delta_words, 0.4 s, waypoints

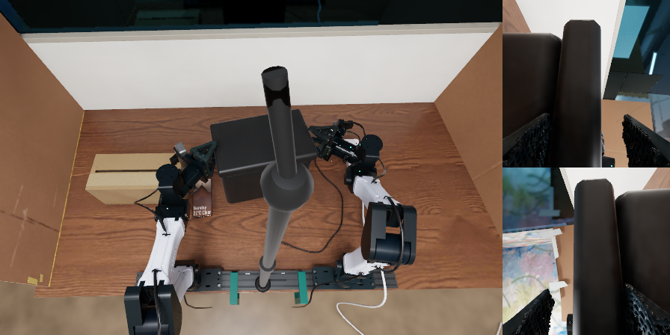R 184 710 498, -85 -1 52, -5 100 -5, 54. L -126 706 437, 56 5 83, 0 -100 6, 56. Camera 1019, -1 88 47, 100 1 0

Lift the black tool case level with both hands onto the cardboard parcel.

R left 29 up 108 near 22 tipaway 3 ccw 6 close 2 L right 16 up 98 near 7 tipaway 1 cw 6 tipright 1 close 2
